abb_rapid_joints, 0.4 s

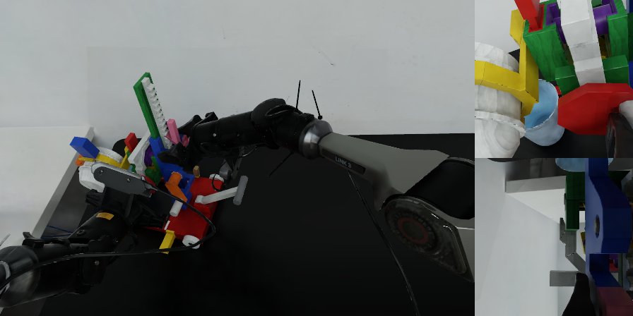R joints 36 133 -111 72 36 93, 435 169 229, 24 88 -41, -96 27 0, 56. L joints -13 90 -24 -12 -33 22, 370 230 169, 87 -11 -48, -26 -93 -26, 12. Camera 20 25 635, 68 3 -73, -1 -100 -4
T_ROB_R: MoveAbsJ [36.1,133.3,-111.0,71.7,36.0,92.5], vmax, fine, tool0;
T_ROB_R: g_MoveTo 55.8;
T_ROB_L: MoveAbsJ [-13.2,89.9,-24.3,-11.7,-33.4,21.7], vmax, fine, tool0;
T_ROB_L: g_MoveTo 12.0;

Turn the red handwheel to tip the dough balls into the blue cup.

T_ROB_R: MoveAbsJ [36.0,135.0,-109.9,71.5,36.0,92.5], vmax, fine, tool0;
T_ROB_R: g_MoveTo 14.9;
T_ROB_L: MoveAbsJ [-14.1,93.5,-22.4,-11.7,-37.1,20.0], vmax, fine, tool0;
T_ROB_L: g_MoveTo 5.2;
